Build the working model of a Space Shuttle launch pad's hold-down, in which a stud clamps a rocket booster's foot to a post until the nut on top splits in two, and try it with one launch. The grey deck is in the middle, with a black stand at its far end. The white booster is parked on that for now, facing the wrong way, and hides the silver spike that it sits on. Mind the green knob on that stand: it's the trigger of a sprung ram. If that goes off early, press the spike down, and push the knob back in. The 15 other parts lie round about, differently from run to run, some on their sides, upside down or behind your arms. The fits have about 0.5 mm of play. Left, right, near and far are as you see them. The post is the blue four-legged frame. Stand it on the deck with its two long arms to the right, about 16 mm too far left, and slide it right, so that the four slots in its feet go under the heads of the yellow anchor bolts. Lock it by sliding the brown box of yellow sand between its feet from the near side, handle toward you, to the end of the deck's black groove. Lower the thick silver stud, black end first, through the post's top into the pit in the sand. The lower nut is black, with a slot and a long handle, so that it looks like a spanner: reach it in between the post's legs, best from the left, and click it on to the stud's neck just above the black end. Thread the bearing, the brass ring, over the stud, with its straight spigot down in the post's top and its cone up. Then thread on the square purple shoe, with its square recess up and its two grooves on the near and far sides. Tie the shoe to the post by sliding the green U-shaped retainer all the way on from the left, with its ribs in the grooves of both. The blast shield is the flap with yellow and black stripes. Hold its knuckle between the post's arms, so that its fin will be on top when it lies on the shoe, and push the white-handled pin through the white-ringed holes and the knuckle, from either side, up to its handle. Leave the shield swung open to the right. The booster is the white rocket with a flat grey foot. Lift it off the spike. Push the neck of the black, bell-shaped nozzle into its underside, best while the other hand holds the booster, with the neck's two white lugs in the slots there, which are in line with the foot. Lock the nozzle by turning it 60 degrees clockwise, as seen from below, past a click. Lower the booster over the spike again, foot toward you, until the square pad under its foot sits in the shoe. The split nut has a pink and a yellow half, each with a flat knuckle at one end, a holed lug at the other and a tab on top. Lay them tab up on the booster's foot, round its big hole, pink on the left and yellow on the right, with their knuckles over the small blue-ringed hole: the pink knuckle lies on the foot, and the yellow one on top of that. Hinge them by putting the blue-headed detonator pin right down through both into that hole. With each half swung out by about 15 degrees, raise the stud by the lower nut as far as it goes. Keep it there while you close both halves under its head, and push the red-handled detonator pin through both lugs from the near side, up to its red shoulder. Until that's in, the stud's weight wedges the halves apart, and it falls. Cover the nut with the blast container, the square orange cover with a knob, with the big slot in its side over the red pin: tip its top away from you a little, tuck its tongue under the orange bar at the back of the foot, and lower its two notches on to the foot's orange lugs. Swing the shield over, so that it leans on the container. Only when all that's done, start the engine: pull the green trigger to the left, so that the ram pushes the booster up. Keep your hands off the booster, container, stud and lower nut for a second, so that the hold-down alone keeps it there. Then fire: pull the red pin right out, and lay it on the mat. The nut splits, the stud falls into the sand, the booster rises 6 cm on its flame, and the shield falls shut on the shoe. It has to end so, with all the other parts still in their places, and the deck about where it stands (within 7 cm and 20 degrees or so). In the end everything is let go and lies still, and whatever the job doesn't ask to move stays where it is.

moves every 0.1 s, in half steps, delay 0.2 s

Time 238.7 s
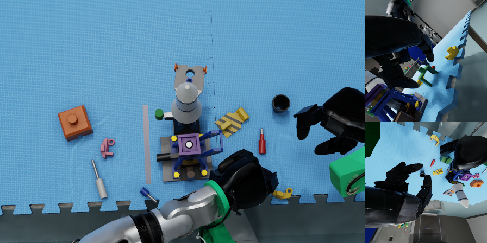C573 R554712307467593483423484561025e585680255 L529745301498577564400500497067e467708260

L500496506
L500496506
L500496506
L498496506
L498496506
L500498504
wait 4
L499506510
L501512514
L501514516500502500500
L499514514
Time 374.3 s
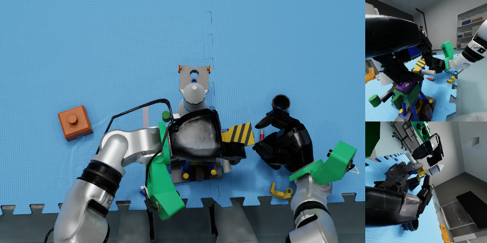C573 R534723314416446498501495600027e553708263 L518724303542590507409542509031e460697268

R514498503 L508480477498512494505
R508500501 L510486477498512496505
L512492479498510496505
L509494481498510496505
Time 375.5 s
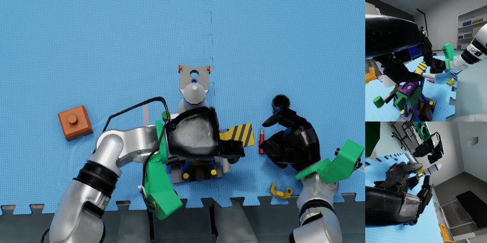C573 R537722314416445499501496600027e554707264 L517721303543590506410543508032e459697268

L512496479500512498500
L510498479498512498500
L509496481498512496500
L511496481498512496500
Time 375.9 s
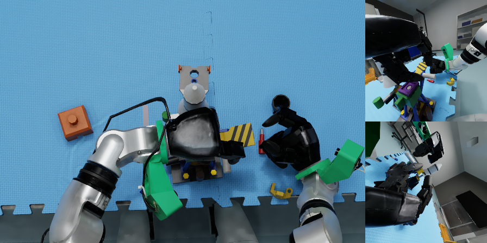C573 R537722314416445499501496600027e554707264 L517721302543590507410542508032e459697268

R510478505509496493531 L482488479492504497500
R508476503507498492531 L484488477492504495500
R510456503509498487525e570508445 L466482473486500495500
R498446502513494489517 L470480478488500495500
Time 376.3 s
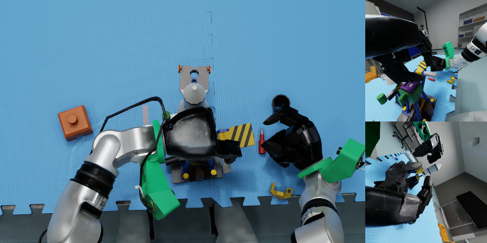C573 R539721315415447498501494600036e556707263 L514721303541591506409541505032e457697267

R495442508517494485512 L449480482484494497500
R495450508517496481509 L445482486484490497500
R504456504518498477507 L441484488484488499500
R502460504518498477506 L441484490484486499500
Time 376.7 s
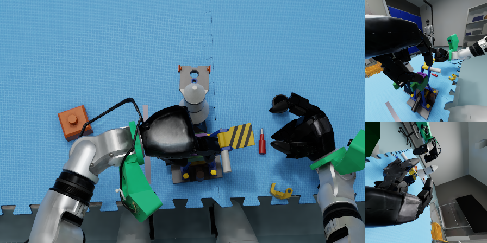C573 R540713316410456493498487599051e566706257 L504719302540592502408540494032e450696264

R502464504518498479505 L441482490482486497500
R504466506518500479505 L438484491484486497500
R504466506522500480505 L440484492484486497500
R504468506522500478505 L438486493484486497500
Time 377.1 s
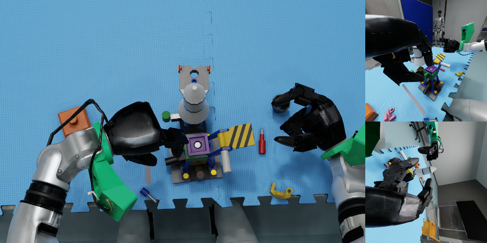C573 R540707316405471487493478597053e571703257 L491718303537593498410535476032e443694259

R505470508522500478505 L440486496484484497500
R505472508522500478505 L438486495484484497500
R505470508524500478505 L432488497484482499500
R508474507522500478505 L436490497484484499500
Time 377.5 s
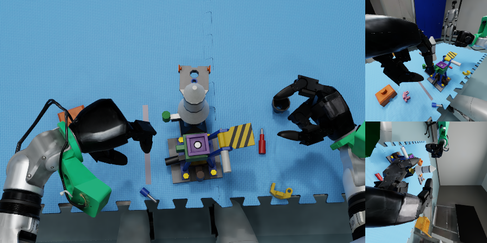C573 R540702317402487483487469594053e573699259 L477716304535593493414529459032e438690255

R509474509522500476500 L434488497484484499500
R507476509524500476500 L434488497486484499500
R507480509522502480500 L446490498490488499500
R509482509524502478500 L452492498490490499500
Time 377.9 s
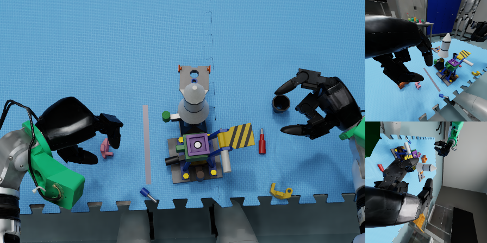C573 R541699318402502480481462590053e575696260 L465716304534593488419522445032e435687254

R509478511526500472500 L452490498490490501500
R511480513531500466500 L468494498494494500500
R509484511531500466500 L488498495
R511488511531500466500 L504500494504506498500
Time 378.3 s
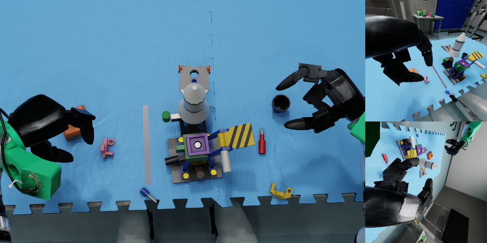C573 R541696319405523480471453583053e575692263 L454714305534592483427515433032e435685254

R509490511531500466500 L508498495504508498500
R511492513531500466500 L508498495504508498500
R509494513531498466500 L506500494504508498500
R509496513531498466500 L506500494504508498500
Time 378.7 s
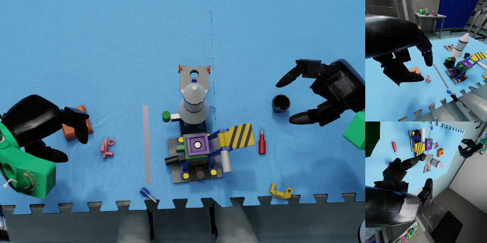C573 R542696321413547484458448574053e575688265 L452714305534592483428514432032e435684255

R511500513533500466500 L506500494504508498500
R511502511532500468500 L508498495504508498500
R509504511530498468500 L510498497504508498500
R507508513530498468500 L510498497504508498500
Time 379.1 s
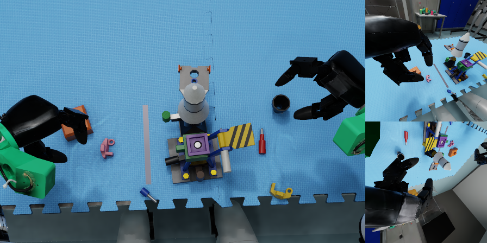C573 R543697322425565491446447565053e575685267 L452714305534592483428514432032e435684255

R507510513533498466500 L508498497504508498500
R507512513533498466500 L508500495504508498500
R505516510531498466500 L508500495504506498500
R503518512530498468500 L508500495504508498500
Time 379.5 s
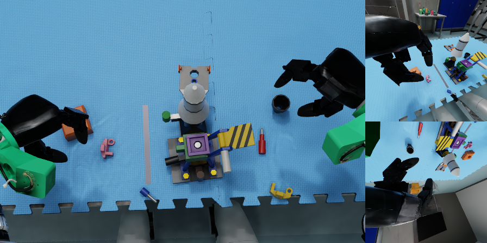C573 R544701324443582503432451554053e575683268 L452714305534592483428514432032e435684255

R505518514532498468500 L508500495504508498500
R505526514531498466500 L506500494504506498500
R507528515533498466500 L508500495504508498500
R505532514533498466500 L508500495504508498500
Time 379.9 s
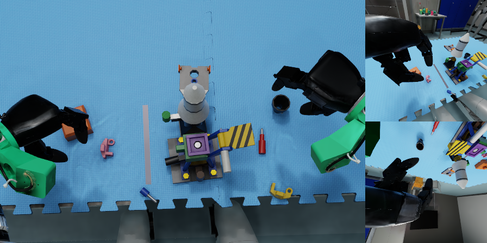C573 R545706325463591517420459544053e577682267 L452714305534592483428514432032e435684255

R507532515532498468500 L506500494504508498500
R507536517532498468500 L506500494504508498500
R507540517532500468500e501528488 L508500495504508498500
R507544519535500466500e497532488 L508498497504508498500
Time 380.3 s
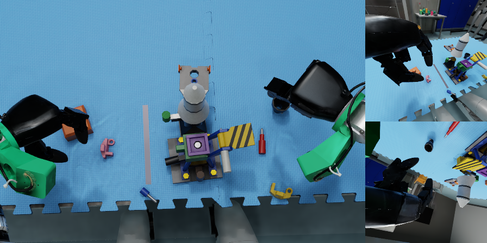C573 R546714326483593531411472535053e578683265 L452714305534592483428514432032e435684255

R502544520534498468500 L508498497504508498500
R508546525536500469500 L508498495504508498500
R506556521532500470500 L508500495504508498500
R505538514524500480500 L510500495504508498500
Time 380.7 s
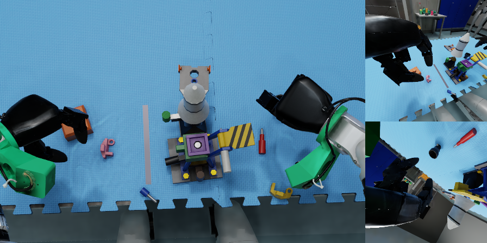C573 R547725328502589546405486529053e577688263 L452714305534592483428514432032e435684255

R505530512517500485500 L508500495504508498500
R507530511515502489500 L508500495504508498500
R507534509513502491500 L506500494504506498500
R505524508511502493500 L506500494504506498500
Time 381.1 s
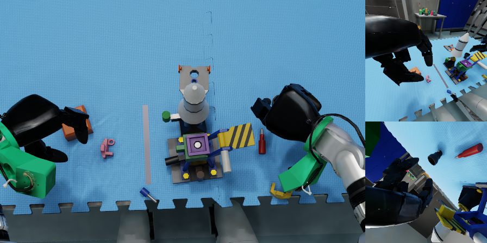C573 R547734329513581557404496526053e575692262 L452714305534592483428514432032e435684255

R507518511506502496500 L508500495504506498500
R507514513 L508500495504508498500
R507512513504502500500 L506502494504508498500
R507506515506502500500 L504502494504506498500
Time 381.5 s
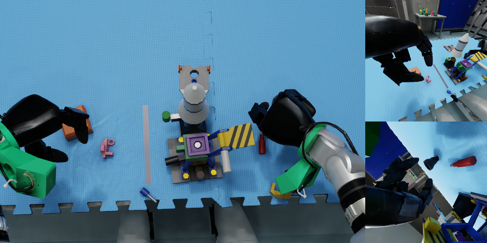C573 R547740330516578560403501526053e573695263 L452713305534592483428515432032e435684254

R505504516506502500500 L506500494504508498500
R505504516 L508500495504508498500
R505504514 L508500495504508498500
R505500510 L508498495504508498500
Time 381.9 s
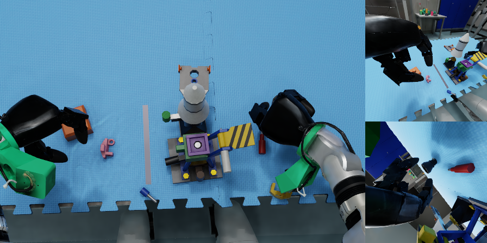C573 R548743331517578561403501526053e571696264 L452714305535592483428515432032e435684254

R504496506 L508500495504508498500
R500492506 L508500495504508498500
R498490506 L508500495504508498500
R500492506 L508500495504508498500
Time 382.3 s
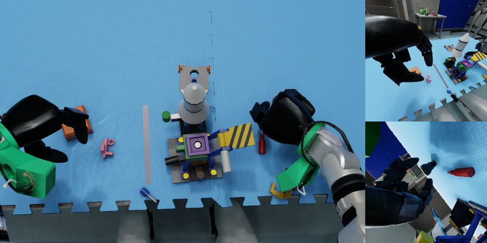C573 R548744332518577561403502526053e570697265 L452714305535592483428515432032e435685255

R500492506 L508498495504508498500
R500492506 L506500496502506498500
R500492506 L504500498
R500492506
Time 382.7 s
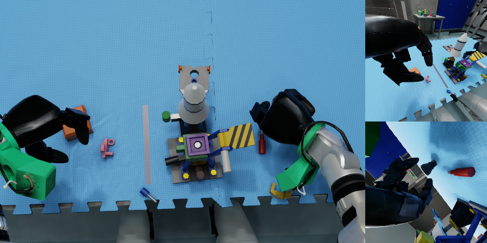C573 R548744332518577561403502526053e570697265 L453714305535592484427515433032e435685255

R500492506
R498492506 L504500498
R498492506 L504498498
R500492506
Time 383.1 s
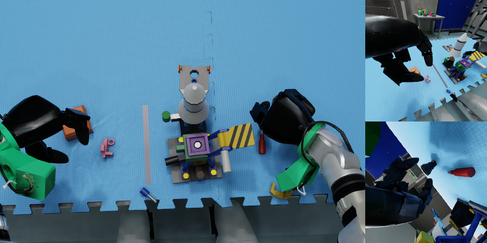C573 R548744332518577561403502526053e569697265 L453714305535592483427516434032e435685255

R500492506
R500492506
R500492506
R499498514
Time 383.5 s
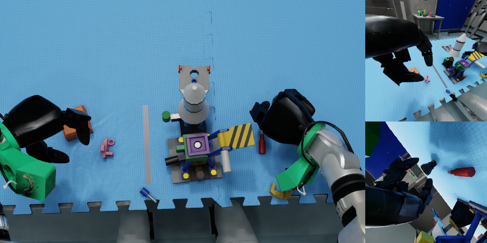C573 R548744332518577561403502526053e569697265 L453713305535592483426516434032e435685255

R501504518502504502500
R505510518
R507514513
R503514510500502500500
R507512509
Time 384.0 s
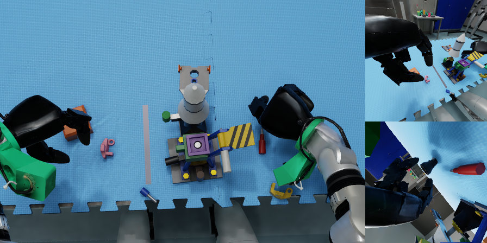C573 R548744335517577562404499528053e566697268 L453713305535592483426516435032e435685255

R505514508
R507514509
R510512503
R510506499
